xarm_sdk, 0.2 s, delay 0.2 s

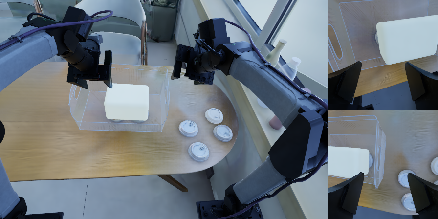R 392 -180 220, 67 19 -71, 1 -97 -25, 86. L 391 118 184, 42 -29 -86, -19 -96 23, 87. Camera -127 2 679, 63 -16 -76, -10 -99 12
right.set_servo_cartesian([392.0, -179.5, 219.9, -160.7, -40.9, -12.1])
right.set_gripper_position(845)
left.set_servo_cartesian([390.5, 117.9, 184.4, 165.2, -27.4, -4.3])
left.set_gripper_position(846)

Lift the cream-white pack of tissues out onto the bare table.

right.set_servo_cartesian([380.4, -85.7, 183.5, -165.5, -27.5, -4.0])
right.set_gripper_position(847)
left.set_servo_cartesian([389.6, 115.9, 183.6, 164.9, -27.2, -4.4])
left.set_gripper_position(850)
